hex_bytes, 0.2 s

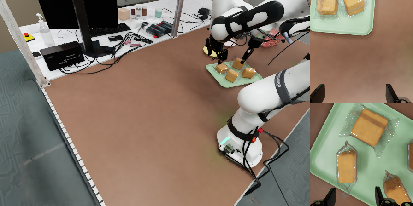R 656 602 963, -3 100 1, 63 1 77, 61. L 386 514 812, 28 95 14, 42 0 -91, 89. Camera 767, 7 75 66, 100 -10 0

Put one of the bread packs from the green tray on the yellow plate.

7F87928BF8008008004C8800800800800800800000
